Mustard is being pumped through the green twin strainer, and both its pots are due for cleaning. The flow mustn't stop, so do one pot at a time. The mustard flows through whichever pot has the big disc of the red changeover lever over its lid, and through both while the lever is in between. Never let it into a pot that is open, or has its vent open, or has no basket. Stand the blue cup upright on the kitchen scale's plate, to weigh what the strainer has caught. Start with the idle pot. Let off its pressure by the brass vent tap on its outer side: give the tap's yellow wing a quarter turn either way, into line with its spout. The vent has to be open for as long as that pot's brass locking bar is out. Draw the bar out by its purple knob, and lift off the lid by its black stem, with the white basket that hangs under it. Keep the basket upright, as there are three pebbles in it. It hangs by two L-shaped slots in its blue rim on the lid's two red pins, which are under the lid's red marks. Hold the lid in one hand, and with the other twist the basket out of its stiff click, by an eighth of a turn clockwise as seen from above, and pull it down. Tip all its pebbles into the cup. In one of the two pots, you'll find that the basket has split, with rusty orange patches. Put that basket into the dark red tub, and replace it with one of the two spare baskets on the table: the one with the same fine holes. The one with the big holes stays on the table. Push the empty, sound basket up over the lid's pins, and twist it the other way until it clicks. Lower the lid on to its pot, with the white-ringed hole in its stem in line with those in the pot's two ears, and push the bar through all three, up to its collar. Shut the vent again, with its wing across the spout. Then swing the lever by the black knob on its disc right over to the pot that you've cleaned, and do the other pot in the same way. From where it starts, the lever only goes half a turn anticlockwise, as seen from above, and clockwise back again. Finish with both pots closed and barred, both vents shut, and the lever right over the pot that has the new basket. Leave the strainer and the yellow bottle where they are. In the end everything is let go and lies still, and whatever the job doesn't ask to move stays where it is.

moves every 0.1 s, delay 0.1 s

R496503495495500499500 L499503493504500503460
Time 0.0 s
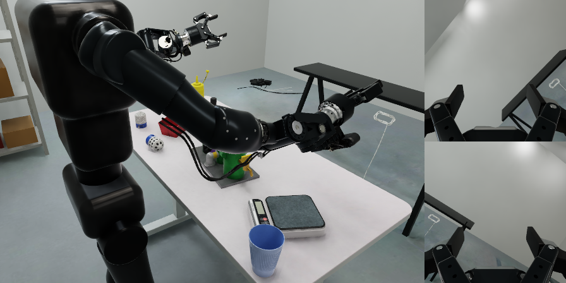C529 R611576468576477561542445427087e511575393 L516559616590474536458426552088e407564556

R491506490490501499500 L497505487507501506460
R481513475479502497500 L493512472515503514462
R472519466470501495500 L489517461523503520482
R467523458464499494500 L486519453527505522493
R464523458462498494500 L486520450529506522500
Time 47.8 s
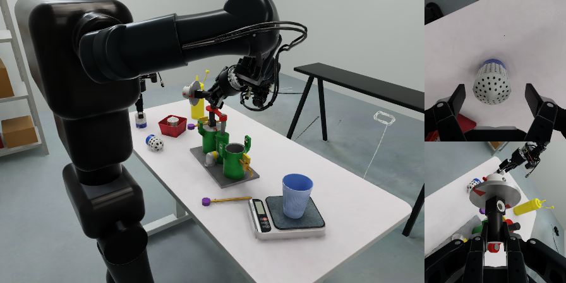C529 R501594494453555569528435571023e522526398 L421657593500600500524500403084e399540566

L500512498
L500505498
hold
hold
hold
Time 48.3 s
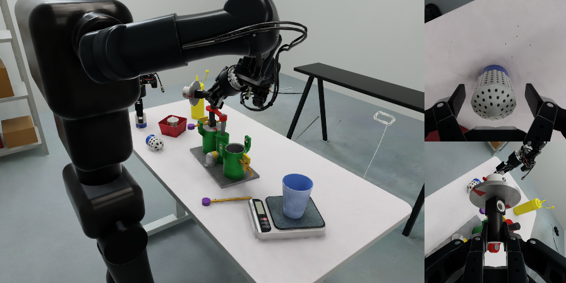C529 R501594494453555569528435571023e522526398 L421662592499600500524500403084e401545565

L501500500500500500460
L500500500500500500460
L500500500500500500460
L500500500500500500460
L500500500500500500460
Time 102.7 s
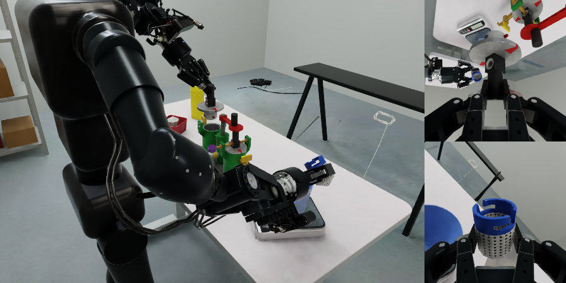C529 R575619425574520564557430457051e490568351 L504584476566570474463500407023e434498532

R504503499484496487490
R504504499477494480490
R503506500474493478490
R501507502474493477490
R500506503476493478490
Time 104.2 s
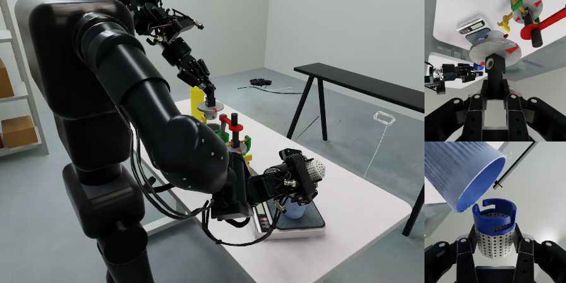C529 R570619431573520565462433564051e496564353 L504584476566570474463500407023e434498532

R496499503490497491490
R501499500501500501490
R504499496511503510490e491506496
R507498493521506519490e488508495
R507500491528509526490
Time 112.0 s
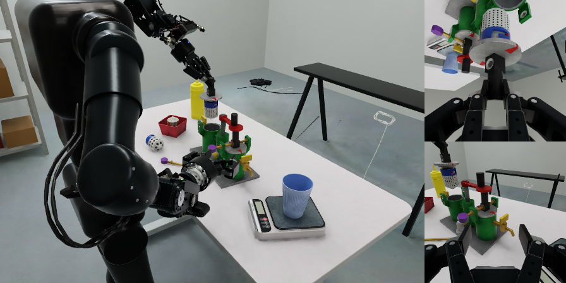C529 R512620448542518589590500457070e471570345 L505596529568569476465501406023e418509555

R499498501 L500541512
R499498501 L496547499
R499498501 L496547497
L497537497
L497526497
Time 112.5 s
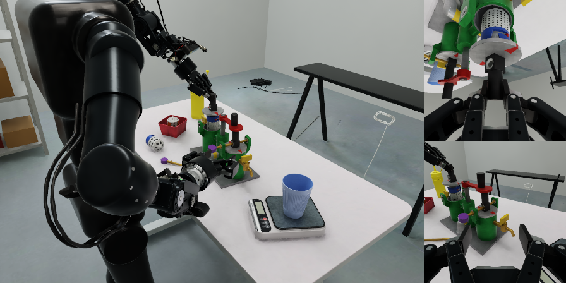C529 R511620448542517589590500457070e471570345 L505615532568570477467500406023e423520556

L498513498
L498506499
L499502499
hold
L500502499
L500502499
hold
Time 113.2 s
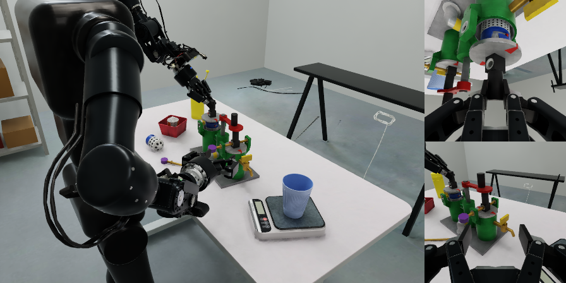C529 R511620448542517589590500457070e471570345 L505618532568570477467500406023e424524556

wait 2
L499502499
L499503499
L499505500
L499507500
L500507500
L500507500
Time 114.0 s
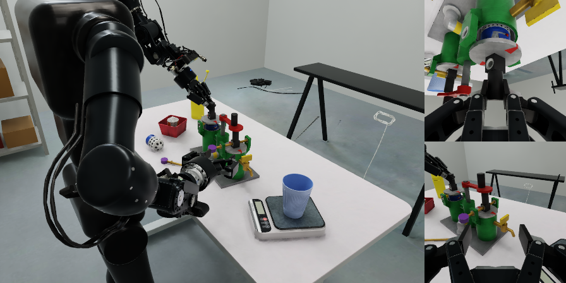C529 R511620448542517589590500457070e471570345 L504620532567570476467500406023e425525556

L500507500
L500507500
L500507500
L500507500
L500507499
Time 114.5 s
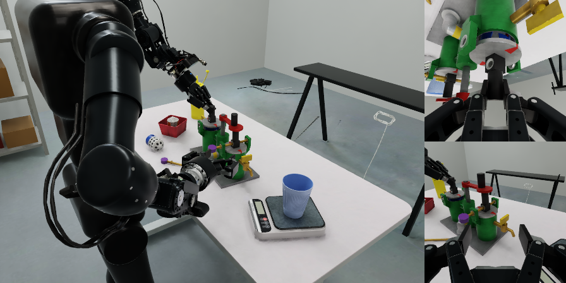C529 R511620448542517589590500457070e471570345 L505624532567570477467500406023e426528556

L500508500
L500508500
L500507500
L500504499
hold
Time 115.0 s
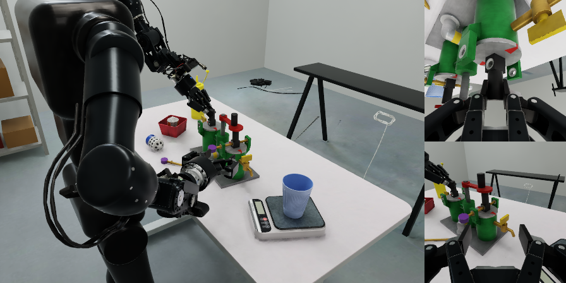C529 R511620448542517589590500457070e471570345 L505627532567570477467500406023e427530555

hold
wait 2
R502500496 L499499500500499500540
R504501492 L499498500500499500540
R509504482499502500500 L492490501500500501537
R514506474499504500500 L486482504500500501517
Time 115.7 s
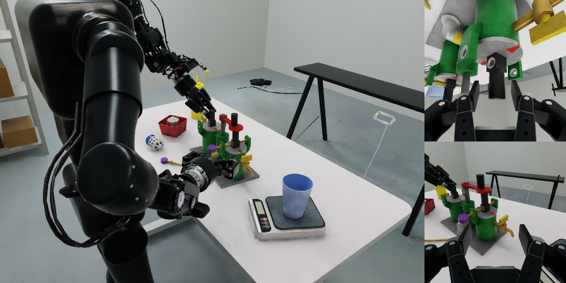C529 R513620446543516589590501456070e471568344 L503626531567570476467500406061e426528556

R515507469499504500500 L473486500503503504505
R516507467499504500500 L462493493506506508500
R516507468499504500500 L451508481509510513500
R515507470498504500500 L447519474511513516500
R511506478498503500500 L446531470511515518500
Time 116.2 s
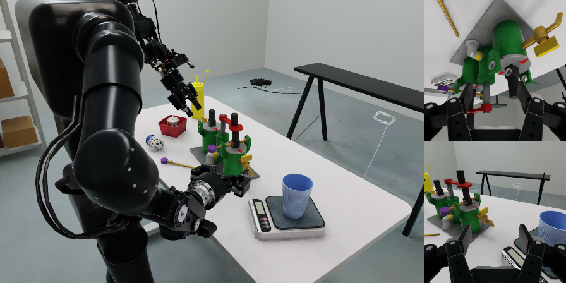C529 R520622432549516586587501450070e472564342 L486625527554581478457504410066e424521555

R507504485 L450536471512516518500
R503502493 L456547476512516519500
R502501497e492503499 L460555479512517520500e534533475
Re490504500 L467557484511515518500e529542476
R501501498 L473554484509512515500
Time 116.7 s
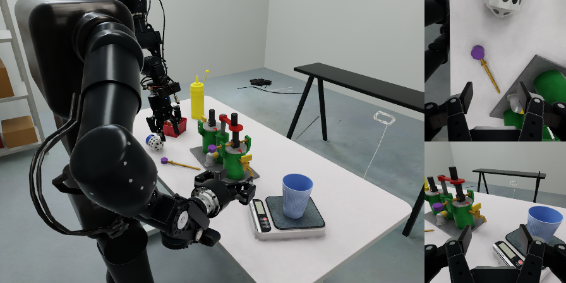C529 R522623427550517585586500449070e471562341 L463650516516598489432503427066e437529545

L483544489505507509500
L489536492502504505500
L494523498501502502500e493528504
Re491504500 L496515498e490521509
Re491504500 L497507500
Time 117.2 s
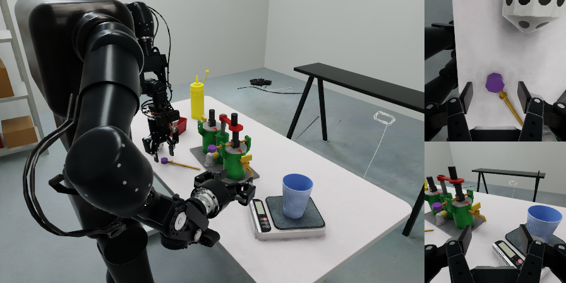C529 R522623427550517585586500449070e470563341 L459665512508599492425501433066e442543540

L498503502
hold
hold
hold
hold
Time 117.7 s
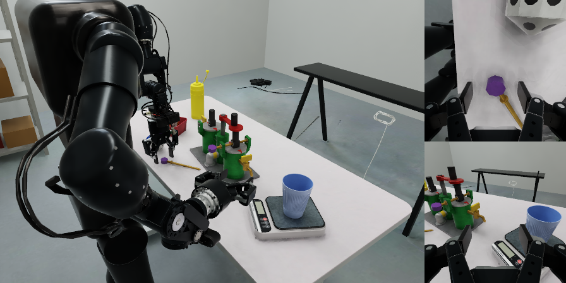C529 R522623427551517585586500449070e468563341 L459666513507599492426500433066e440545541

hold
hold
hold
hold
L499500501500499501460
L499500502500498501460
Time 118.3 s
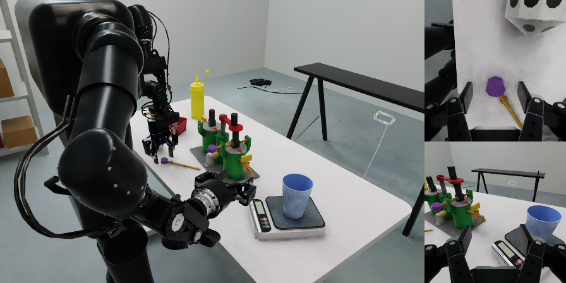C529 R522623427551518585586500449070e468564341 L459666513507600493426500432055e440545541

L500500502500499500460
L500501501500500500465e493506508
L500501500500500500473e493506507
L499501500500499500473
L498501501500499500473
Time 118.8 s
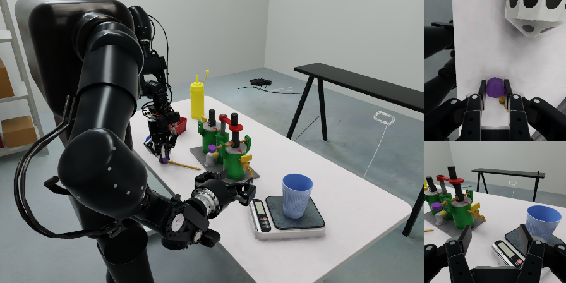C529 R522623427551518585586500449070e468564341 L459666513507599493427500432028e438546543

L498501501
L498500501
L498500501
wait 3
L499495500
L499489500
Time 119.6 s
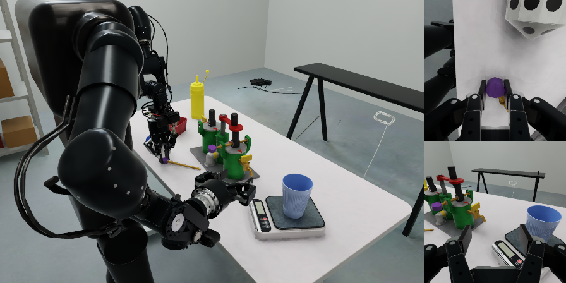C529 R522623427550518585586500449070e468564341 L458666513506600493427500431028e437545544

L496475496500492499490
L493465491500485498490
L486460486500476498490e480487523
L483459484500469498490e480491520
L488460488498466499490
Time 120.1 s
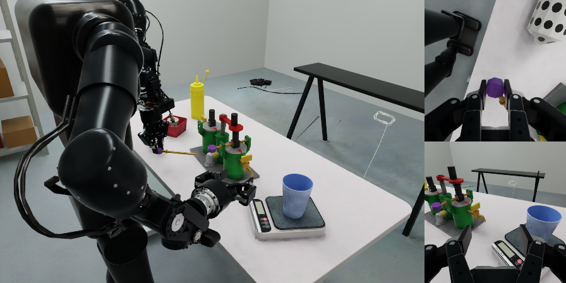C529 R522623427550518585586500449070e468564341 L452650509510599497455502411028e434538549

L499461495499466498490
L513466503500471497490e513459489
L518471506501480497490
L519482505501490497490
L514492503501496498490e509481488
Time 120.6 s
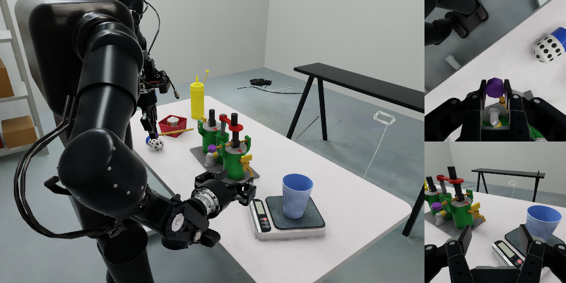C529 R522623427550518585586500449070e468564341 L453636509511599500497501400028e434528550

L509497503e509485488
L509497501
L505498499
L503499499
L503499499
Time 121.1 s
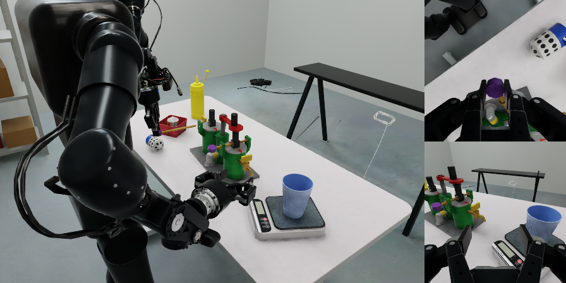C529 R522623427550518585586500449070e468564341 L455635510512599502500502400028e435524547

L503499499
L502499499
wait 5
L504500501
L506500501
L505500501e507489489
L504500502e509486485
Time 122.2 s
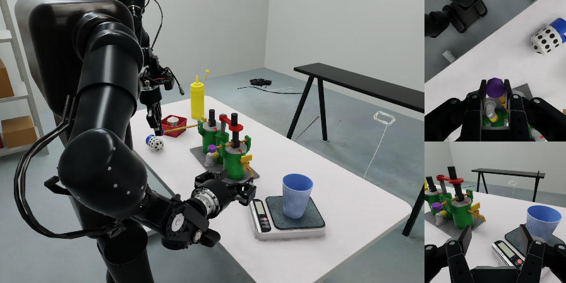C529 R522623427550518585586500449070e468564341 L457635509512599501500501400028e436523546

L507500505
L506500504
L504500504e505491490
L505500504e506490488
L506499505
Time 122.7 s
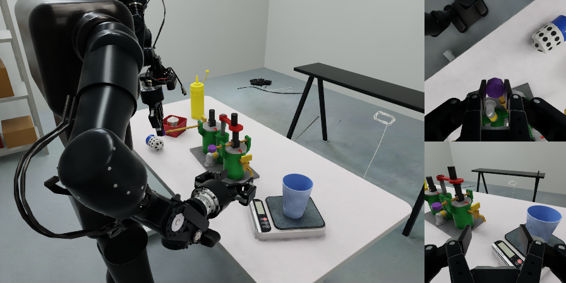C529 R522623427550518585586500449070e468564341 L459635510512599501500501400028e439519542

L505500504
L506500504
L505500503
L502500502e502496495
Le502496495
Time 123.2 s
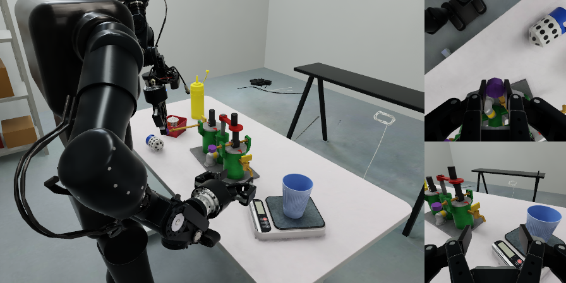C529 R522623427550518585586500449070e468564341 L461635512512599501500501400028e440517540

hold
hold
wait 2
L505501503
L511501506
L520500510
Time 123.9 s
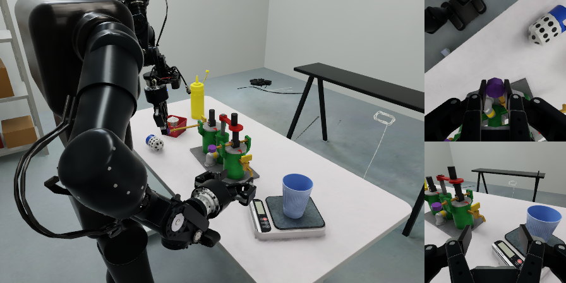C529 R522623427550518585586500449070e468564341 L464635513513599501500502400028e440517539

L526500513
L529500514
L528501514
L526501513
L524501512e499512506
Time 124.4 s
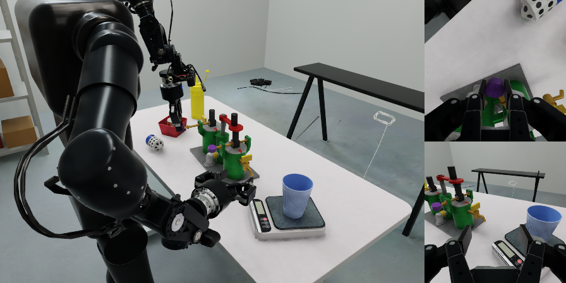C529 R522623427550518585586500449070e468564341 L476635519512599501499502400028e441518538

L519501510e498513508
L516501508
L511501506
L508501504
L503501501
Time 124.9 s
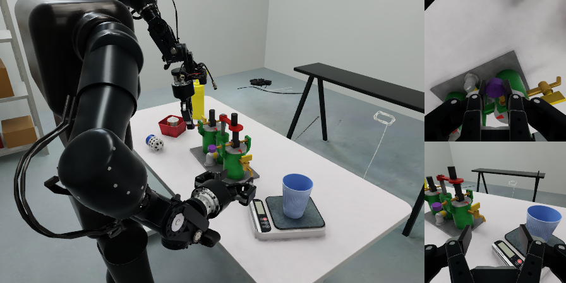C529 R522623427550518585586500449070e468564341 L484635523512599501499501400028e441522540

L503500502e498504504
L503500502e498503504
L503500501
L503500501
L503499501
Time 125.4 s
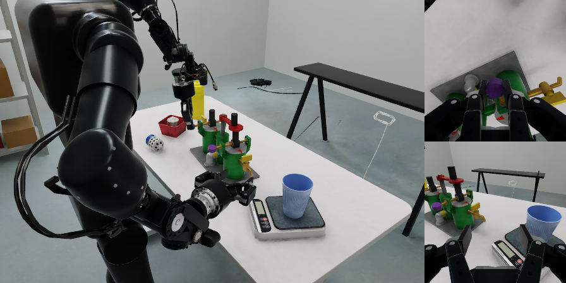C529 R522623427550518585586500449070e468564341 L484635523511599501499501400028e441522540

L503499502
L503500501
L503499501500500499514
L503498501500500499511
L504489503500502499509
L502481504500504500500
L505475512502513499500
L507474518504521499500e488487510
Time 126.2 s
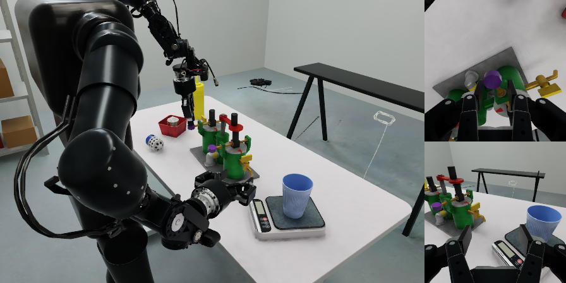C529 R522623427550518585586500449070e468564341 L486629525513599501489503401038e439519541

L510479527506528499500e489492511
L513485530506532498500
L511494533507533499500
L511501532507533499500
L511509531508532499500
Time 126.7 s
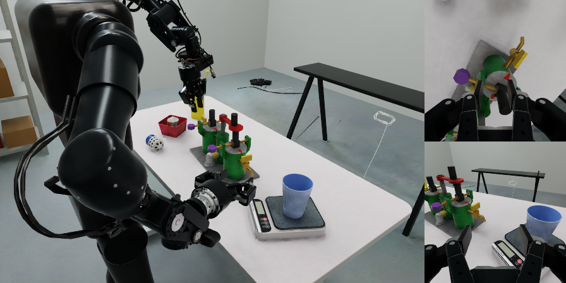C529 R522623427550518585586500449070e468564341 L491623538517599504440513421038e436517544

L511515529508532500500
L507521521506524501500
L505525515504517500500
L502528506501509501500
L499529502
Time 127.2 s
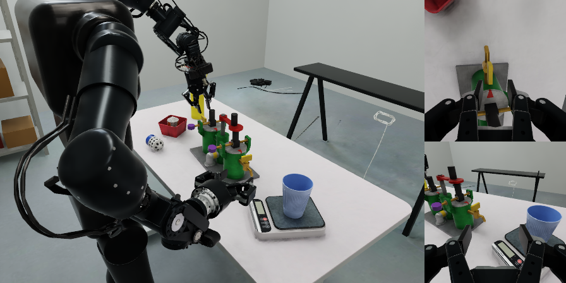C529 R522623427550518585586500449070e468564341 L496632550520598506412521457038e440524542

L499523499
L498516499
L499507500
L499503500
hold
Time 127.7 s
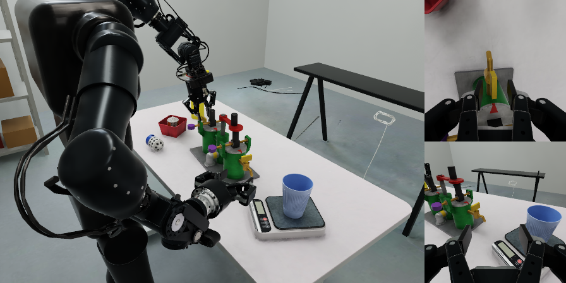C529 R522623427550518585586500449070e468564341 L496639549520598506412520457038e441530541

hold
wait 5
L500501500500500499471
L500501500500500499471
L497501499500499500481
L499500501500497500500
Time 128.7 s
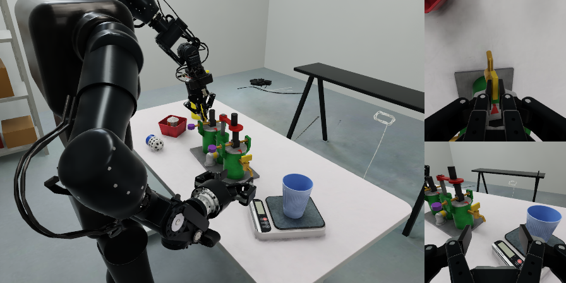C529 R522623427550518585586500449070e468564341 L496639549520598506412521457010e441530541

L500500501497486499500
L500500501495475499500
L500500501493464498500
L499500501492459497500
L499500501491457497500
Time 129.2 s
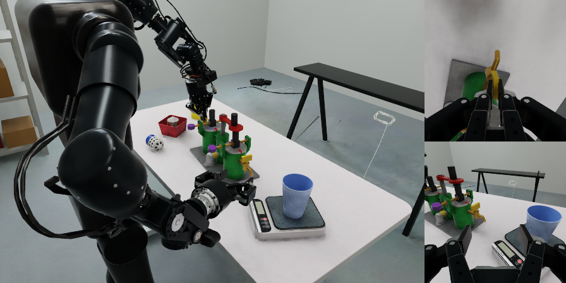C529 R522623427550518585586500449070e468564341 L496639549520598506444517419010e439533544

L499500501491457498500e486515516
L499501501491458498500e486517514
L498502501491457498500
L497502501492458498500
L496501500492459498500
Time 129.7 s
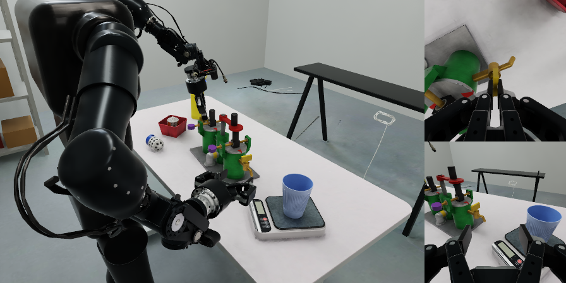C529 R522623427550518585586500449070e468564341 L497639550520598506511504401009e434538550

L496501500493470499500
L497502500495481500500
L497502500498491501500
L497501499e503495498
L498501499e503495498
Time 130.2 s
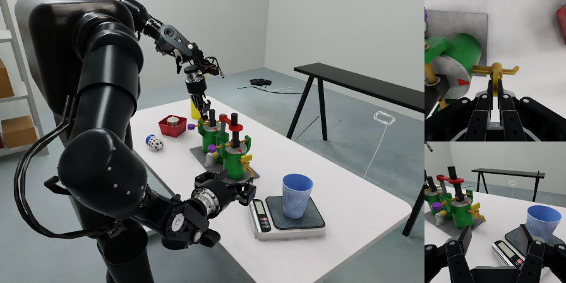C529 R522623427550518585586500449070e468564341 L496639550520598505549495413009e432541551

hold
L498500500
L498500500
hold
hold
L498499500500500500540
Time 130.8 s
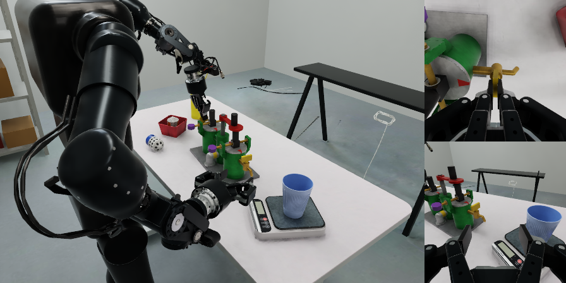C529 R522623427550518585586500449070e468564341 L496639550520598506549495413008e432539551

L498496500500500500540
L496482499500500500540
L493469498500500499520e495466506
L482463496500500498509e486456510
L471462496
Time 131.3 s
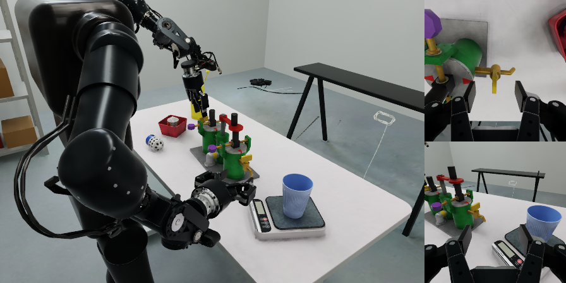C529 R522623427550518585586500449070e468564341 L492632549518598506549496413059e430533553

L472471496
L479480497
L490490499e495482499
L497496500e502487496
L503497500
